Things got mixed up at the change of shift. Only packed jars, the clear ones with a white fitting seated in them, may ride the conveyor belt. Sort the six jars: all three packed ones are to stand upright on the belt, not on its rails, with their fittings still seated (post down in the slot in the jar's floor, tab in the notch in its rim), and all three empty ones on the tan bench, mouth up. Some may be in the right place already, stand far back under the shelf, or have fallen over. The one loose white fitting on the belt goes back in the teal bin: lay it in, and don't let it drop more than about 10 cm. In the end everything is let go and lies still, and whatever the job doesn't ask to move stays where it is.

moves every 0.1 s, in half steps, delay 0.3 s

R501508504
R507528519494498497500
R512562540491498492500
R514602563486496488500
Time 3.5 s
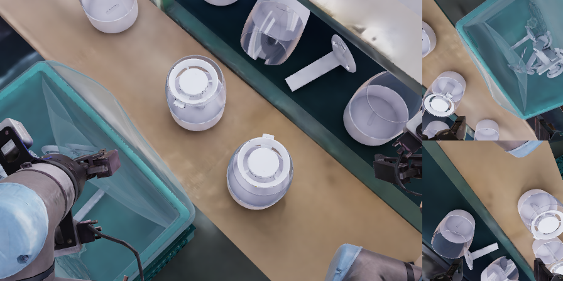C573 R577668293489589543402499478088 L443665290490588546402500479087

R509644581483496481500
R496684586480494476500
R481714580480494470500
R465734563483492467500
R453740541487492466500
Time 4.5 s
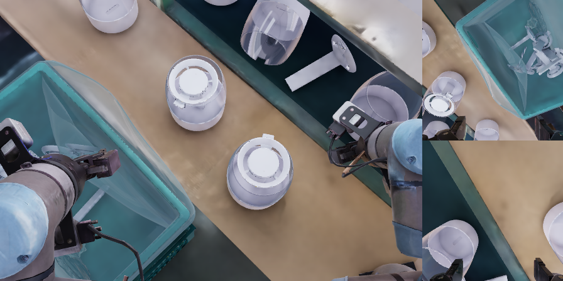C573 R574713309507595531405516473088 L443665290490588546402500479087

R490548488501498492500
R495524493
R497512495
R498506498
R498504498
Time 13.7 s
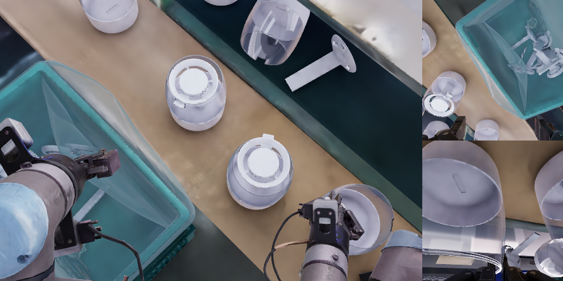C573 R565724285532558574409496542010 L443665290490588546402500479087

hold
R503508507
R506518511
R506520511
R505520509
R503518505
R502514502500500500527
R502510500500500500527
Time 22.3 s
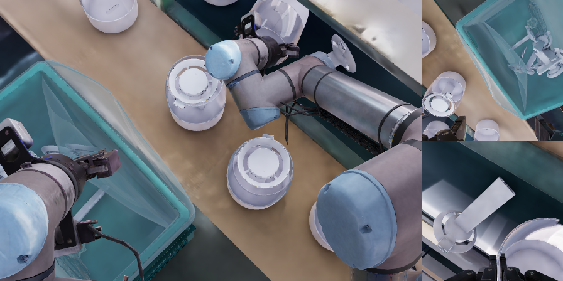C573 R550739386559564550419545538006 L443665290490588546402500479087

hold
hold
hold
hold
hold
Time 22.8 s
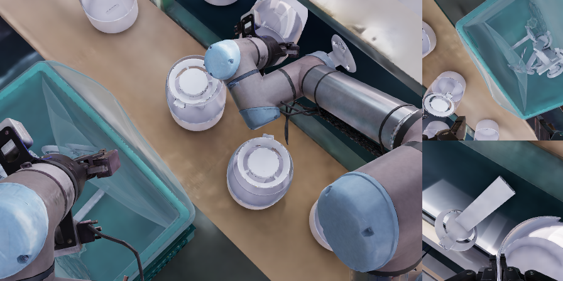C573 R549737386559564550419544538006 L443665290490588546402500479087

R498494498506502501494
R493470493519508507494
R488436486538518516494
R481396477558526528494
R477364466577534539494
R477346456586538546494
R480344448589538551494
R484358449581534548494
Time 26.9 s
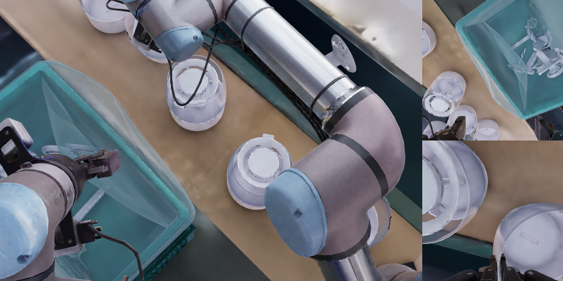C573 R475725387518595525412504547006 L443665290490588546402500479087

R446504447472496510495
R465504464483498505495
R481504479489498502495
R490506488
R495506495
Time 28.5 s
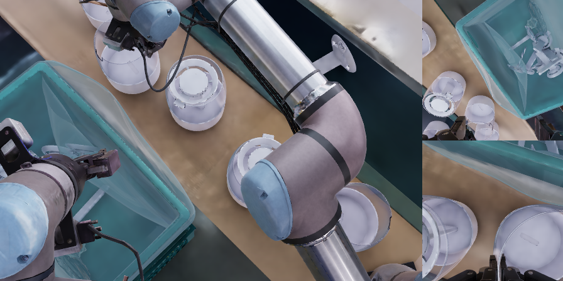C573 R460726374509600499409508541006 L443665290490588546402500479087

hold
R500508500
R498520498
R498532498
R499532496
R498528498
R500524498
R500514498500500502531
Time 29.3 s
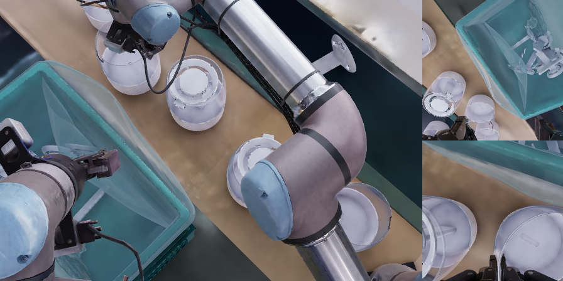C573 R459729374509600499409508541005 L443665290490588546402500479087

R500508500500500502531
R500506498500500500531
R500506498500500500531
R500498500500500500522
R500492500500500500508
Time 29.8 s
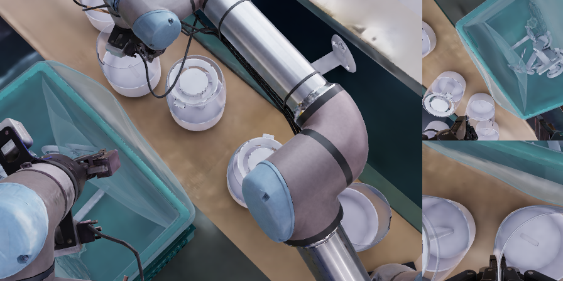C573 R459732374508600500409508541010 L443665290490588546402500479087

R500478500
R500466500
R500456500
R500452500
R500462500
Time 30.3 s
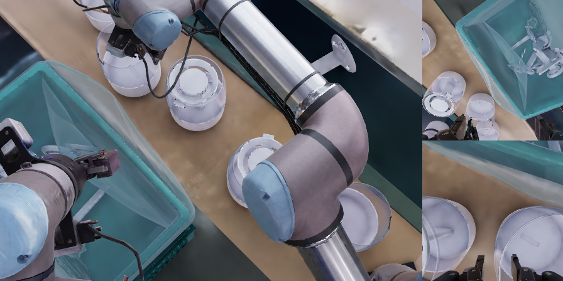C573 R459732374508600500409508541036 L443665290490588546402500479087

R500462500
R500462500
R500460500
R500458500
R500466500
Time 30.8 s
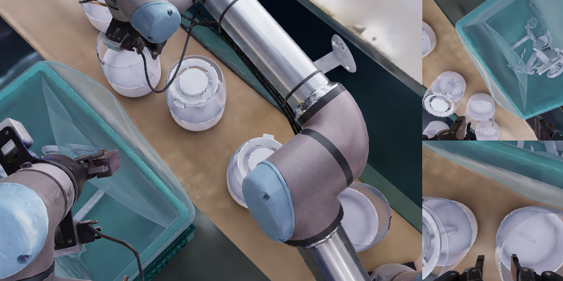C573 R459725374508600500409508541036 L443665290490588546402500479087

R500478500
R500488500
R500496500
hold
hold
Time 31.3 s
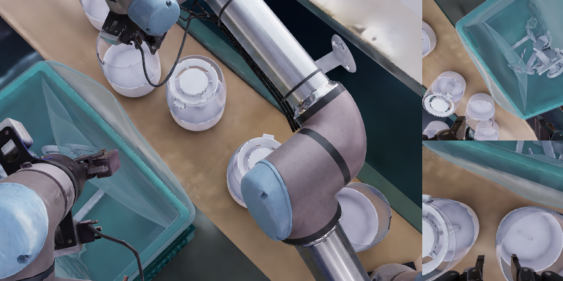C573 R459719374508600500409508541036 L443665290490588546402500479087

hold
hold
hold
hold
hold
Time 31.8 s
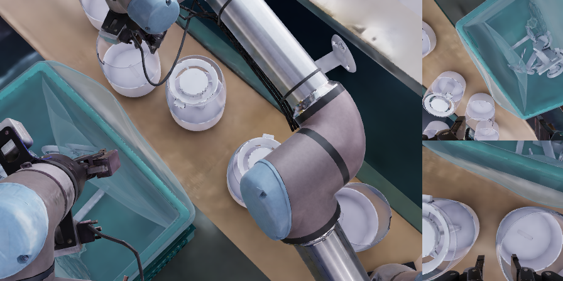C573 R459719374508600500409508541036 L443665290490588546402500479087

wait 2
R500500502
R501500506502496500500
R500500512506488503500
R501502520510480504500
R503502529513470506500
R506496535519462507500
R510496540523454508500
R515496543527448506500
R522496542532440505500
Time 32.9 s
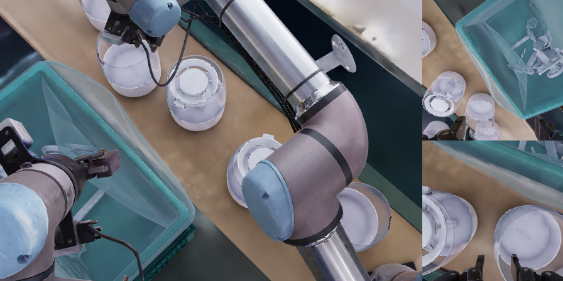C573 R459720377506600504405505532036 L443665290490588546402500479087

R528494541534436502500
R535492536538430500500
R544490531541428497500
R553488523546426493500
R563486512548424490500
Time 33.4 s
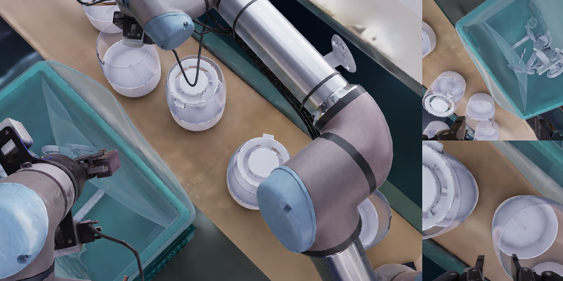C573 R461720382501598518400499507036 L443665290490588546402500479087

R571484501551424484500
R581482489552426480500
R589478476554428476500
R597476465555430472500
R605474452555434471500
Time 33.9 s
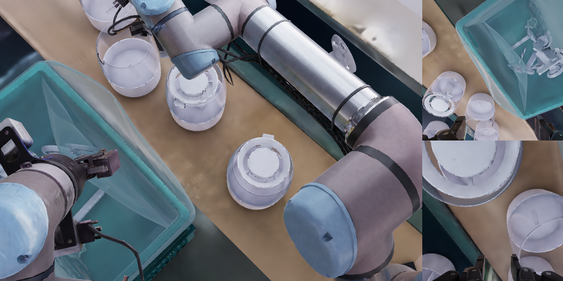C573 R469719386493592539405506468036 L443665290490588546402500479087

R611472443554438466500
R614470433554444464500
R615470426552448464500
R614470419550454464500
R611470417547460463500
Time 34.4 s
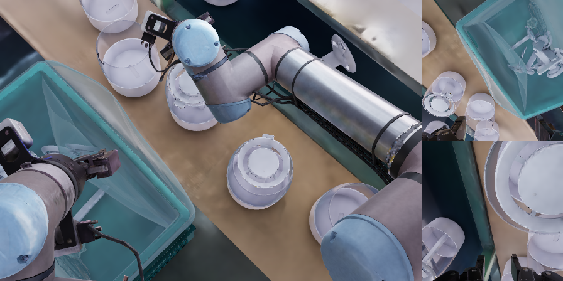C573 R483716381486579560425531442036 L443665290490588546402500479087

R605472416542464464500
R598474419538470466500
R589476425533474469500
R576480433529480474500
R562482445524484480500
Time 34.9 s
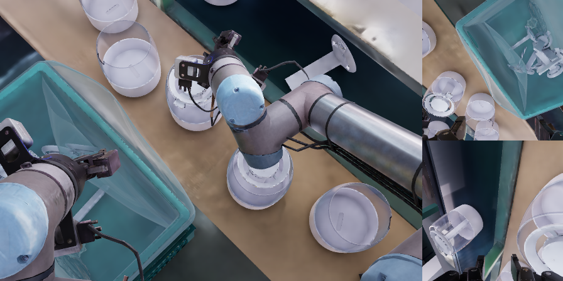C573 R500712369484565575448559438036 L443665290490588546402500479087

R545486459516490486500
R530490475511494492500
R519494485507498495500
R510496491
R505496495
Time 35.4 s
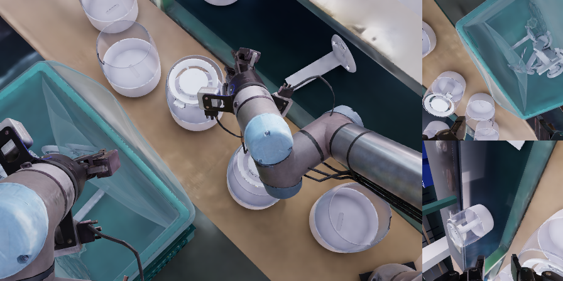C573 R510710360483556581463573442036 L443665290490588546402500479087

R503496496
R500496498
hold
hold
hold
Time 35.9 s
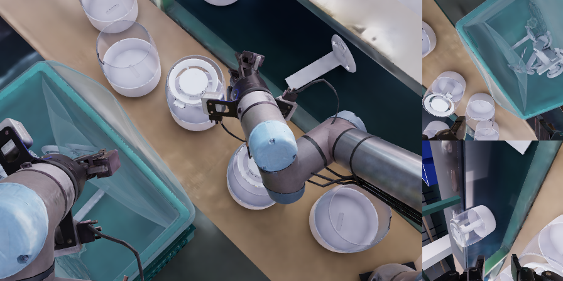C573 R512709359484554582464575444036 L443665290490588546402500479087

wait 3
R501516504495494495500
R508550513481480483500
R517594519460460471500
R530630517443442464500
R538644506430428468500
R542634493431428479500
R537602484443440489500
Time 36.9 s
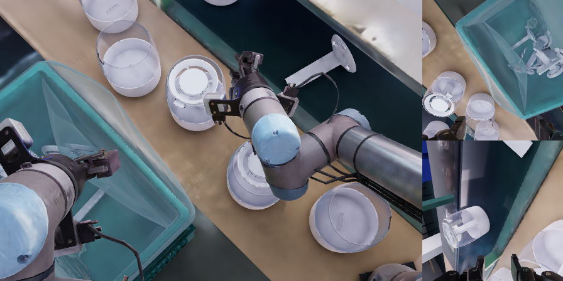C573 R513715360482561577474572436036 L443665290490588546402500479087

R527564484460458496500
R516534488476476500500
R509516495488488500500
R504506499494494501500
hold
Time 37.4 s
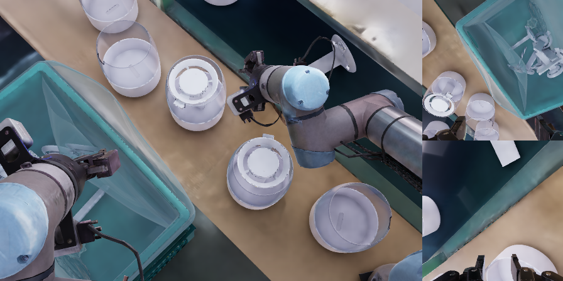C573 R518733359470584546506550413036 L443665290490588546402500479087

hold
hold
hold
hold
hold
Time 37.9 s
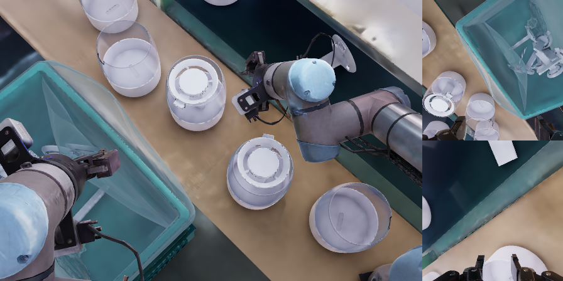C573 R519734359468585541509546412036 L443665290490588546402500479087

hold
L503502507500498498500
L508512528501492492500
L519524558503484482500
L529544596505474470500
L538566630505464456500
L545588659507454444500
L549610682505446434500
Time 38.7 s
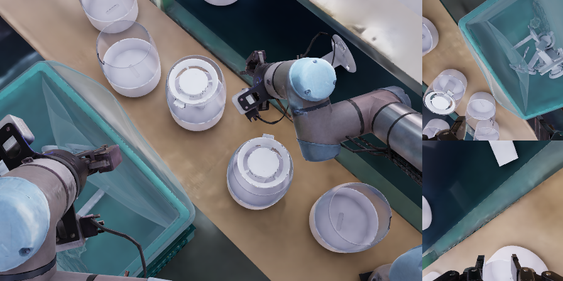C573 R519734359468585541509546412036 L444665293492588547403504476087

L549632694504438426500
L547654698501434419500
L542672691500432415500
L536684678496430412500
L529692657492432412500
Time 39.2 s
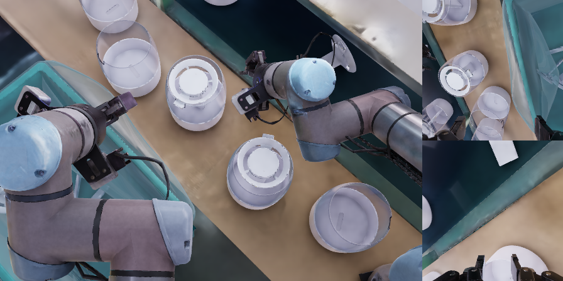C573 R519734359468585541509546412036 L451679317506587549417531454087

L523694633490436413500
L519692606487440415500
L515682581487446421500
L511666558486452427500
L508642538486460437500
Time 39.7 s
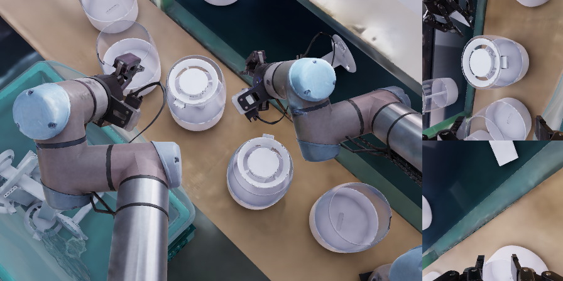C573 R519734359468585541509546412036 L456706343526581553459559430087

L506616523488468449500
L504584511490476462500
L503554505494486477500
L502532502496492487500
L500518500499496494500
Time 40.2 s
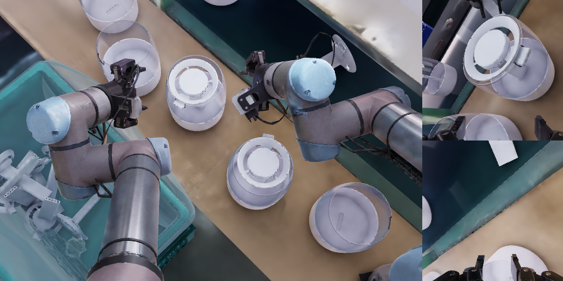C573 R519734359468585541509546412036 L458729352541572556499562421087

L500510500
L500506500
hold
hold
hold
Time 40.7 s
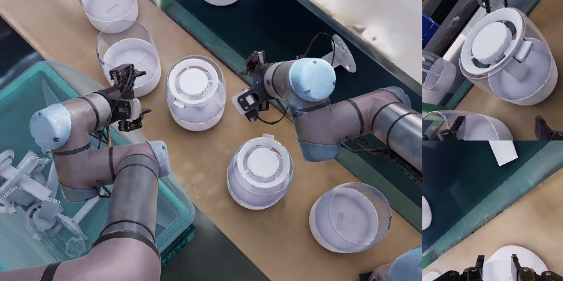C573 R519734359468585541509546412036 L459734353543570557508560420087

hold
hold
hold
R496512499500500500470 L504510501500500500460
R490522498500500500470 L510520502500500500460
R486532498500500500470 L514532502500500500460
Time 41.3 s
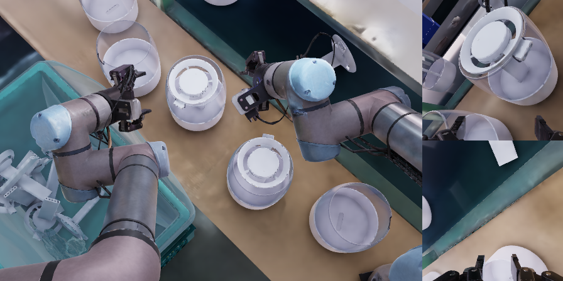C573 R519734359468585541509546412036 L459735353543570557508560420087

R483542495 L518538503
R483544495500500500480 L520542503500500500460
R487538496500500500494 L518534501500500500470
R485536495 L518532501500500500485
R485534495 L518530501500500500489
